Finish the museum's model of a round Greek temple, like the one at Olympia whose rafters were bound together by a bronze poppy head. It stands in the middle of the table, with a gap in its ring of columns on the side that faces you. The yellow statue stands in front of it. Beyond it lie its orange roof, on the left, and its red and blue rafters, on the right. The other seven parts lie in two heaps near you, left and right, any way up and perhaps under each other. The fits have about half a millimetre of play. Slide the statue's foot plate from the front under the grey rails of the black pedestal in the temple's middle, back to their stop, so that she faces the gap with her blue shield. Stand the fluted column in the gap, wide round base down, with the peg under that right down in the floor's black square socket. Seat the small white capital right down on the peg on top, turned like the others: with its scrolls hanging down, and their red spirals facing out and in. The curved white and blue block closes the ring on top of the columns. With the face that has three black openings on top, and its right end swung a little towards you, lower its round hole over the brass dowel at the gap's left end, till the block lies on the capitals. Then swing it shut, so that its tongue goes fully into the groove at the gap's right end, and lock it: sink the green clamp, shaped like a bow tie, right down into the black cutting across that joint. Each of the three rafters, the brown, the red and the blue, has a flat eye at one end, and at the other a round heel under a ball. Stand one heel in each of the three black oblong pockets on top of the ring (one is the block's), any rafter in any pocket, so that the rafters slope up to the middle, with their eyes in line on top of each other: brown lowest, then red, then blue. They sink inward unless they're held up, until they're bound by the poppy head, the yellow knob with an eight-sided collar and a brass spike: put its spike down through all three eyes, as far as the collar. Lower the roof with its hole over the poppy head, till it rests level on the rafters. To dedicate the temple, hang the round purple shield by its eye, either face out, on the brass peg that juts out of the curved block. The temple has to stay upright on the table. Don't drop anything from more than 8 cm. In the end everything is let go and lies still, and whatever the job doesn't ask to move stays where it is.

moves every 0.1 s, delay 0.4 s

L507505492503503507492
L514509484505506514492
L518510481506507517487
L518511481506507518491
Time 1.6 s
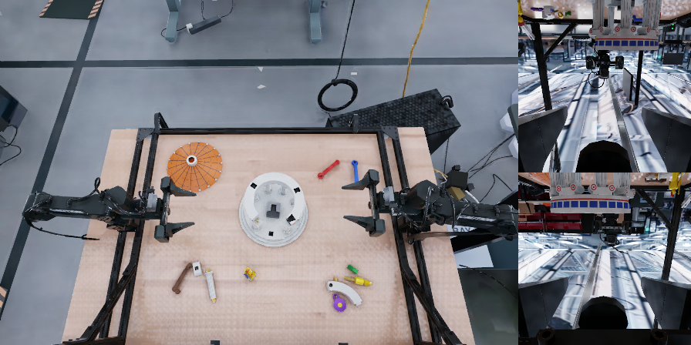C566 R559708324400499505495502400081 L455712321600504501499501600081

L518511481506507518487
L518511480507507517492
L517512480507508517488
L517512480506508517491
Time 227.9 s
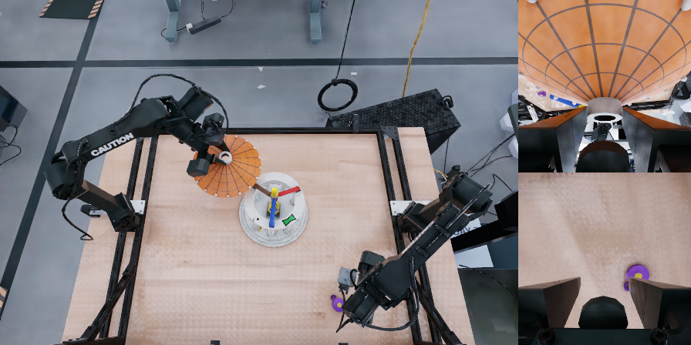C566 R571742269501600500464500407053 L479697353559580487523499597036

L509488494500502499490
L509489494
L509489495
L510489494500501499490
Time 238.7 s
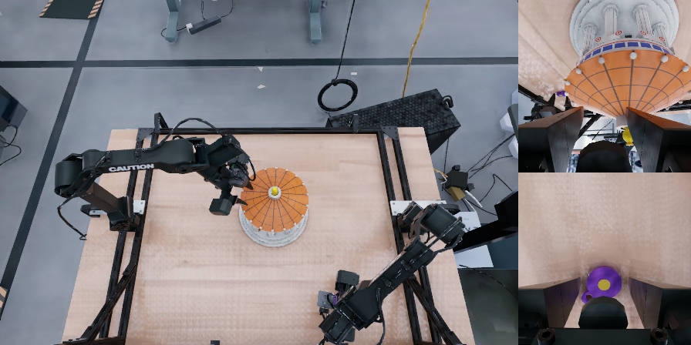C566 R560760258501600500479500402053 L492711328558578479531502595045

R500500500500500500460 L486505496500498501500
R500500500499500500464 L487504496499498501500
R501501501500500500464 L487505496500498501500
R501500501500500500464 L486505495500498501500
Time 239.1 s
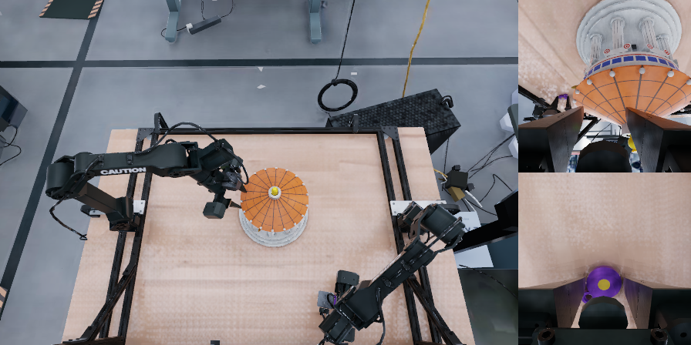C566 R560760258501600500479500402037 L487713327558579480528504596045

L486505495500498500500
L490504496
L490504497499498501500
L488504496499498501500
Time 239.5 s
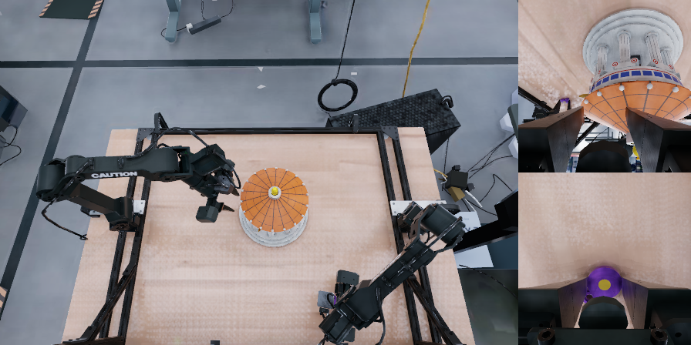C566 R560760258501600500480500402037 L482714325558580481526504596045

L486505496500498500500
L486505495500498500500
L487504496500497501500
L487505496499497501500
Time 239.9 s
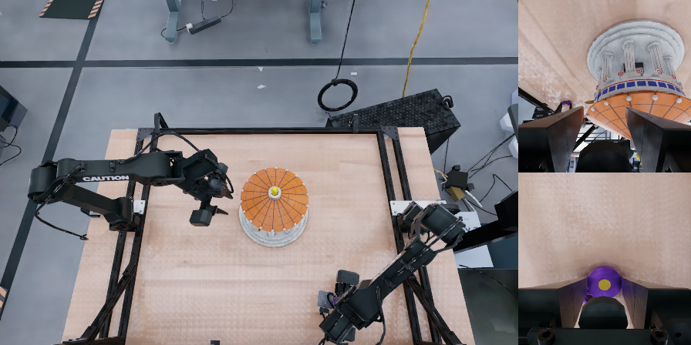C566 R560760258501600500480500402037 L477716323558580482524505597045

L486505496
L489505496
L490503496500498500500
L488504496
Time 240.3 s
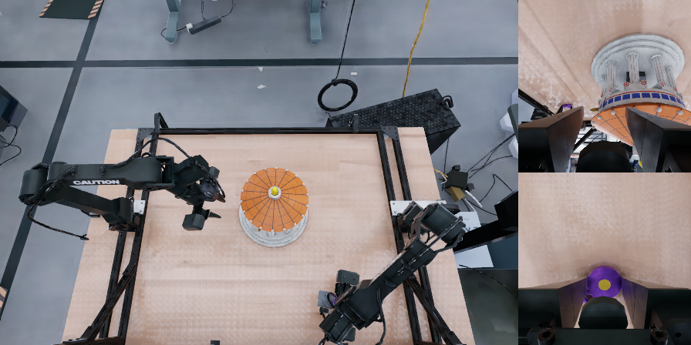C566 R560760258501600500480500402037 L472718321558580484520505598045

L487505495499498501500
L486505496500498501500
L486505495500498500500
L486506496500497500500
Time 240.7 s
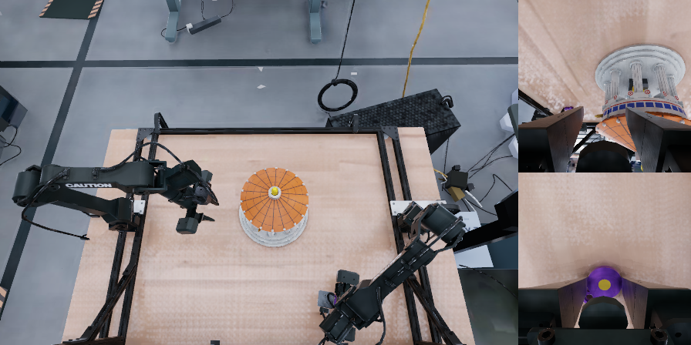C566 R560760258500600500480500402037 L467719320558580484518506598045

L487505496
L489504496499498501500
L491503497
L491503497
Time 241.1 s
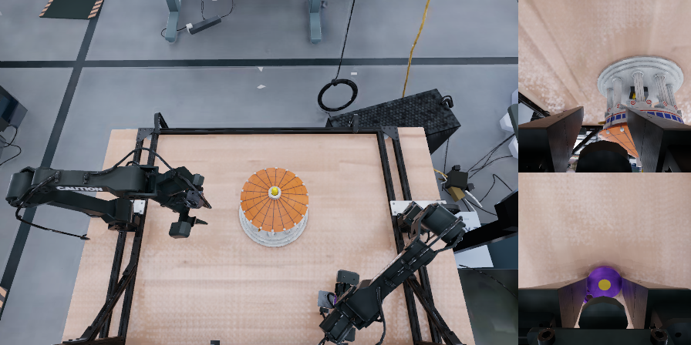C566 R560760258500600500480500402037 L461721318558580486515506599045

L491503497500499500500
L491504498
L493503498
L494502498500499500500
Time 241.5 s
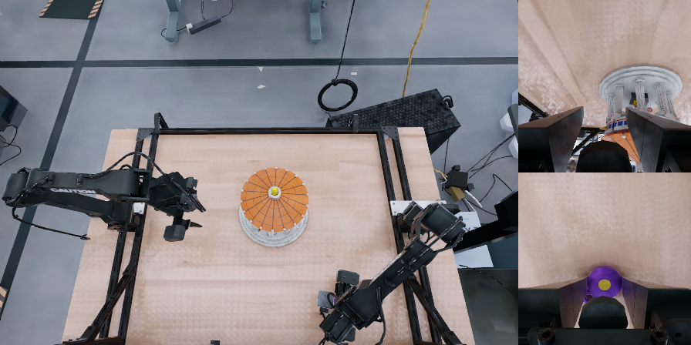C566 R560760258500600500480500402037 L458722316558580486513507599045

L494502498
L494502498500498500500
L495502498
L496501499
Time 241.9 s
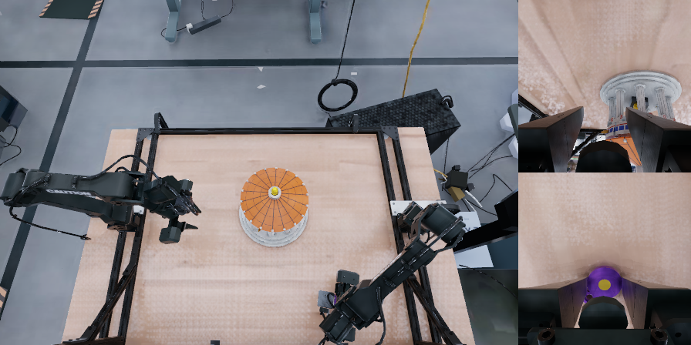C566 R560760258500600500480500402037 L455723315558580487513507599045

L495502499
L495502499
L495502498499499500500
L495501499
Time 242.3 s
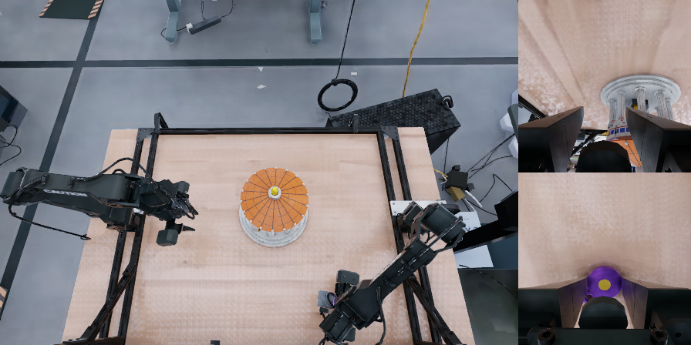C566 R560760258500600500480500402037 L453724315558580488510507599045

L496501499
L496502499
L495502499
L495502499500499500500
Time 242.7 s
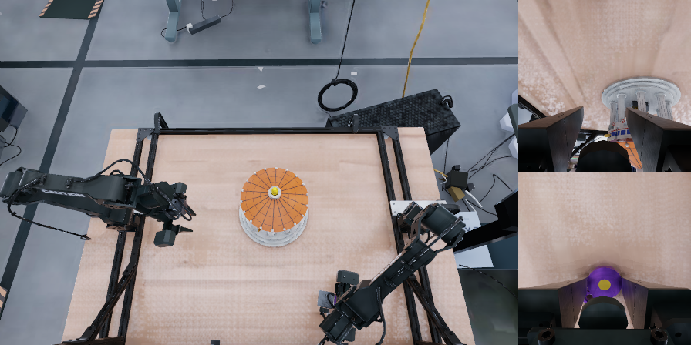C566 R560760258500600500480500402037 L451725314558580488510508599045

L498501499
hold
hold
hold
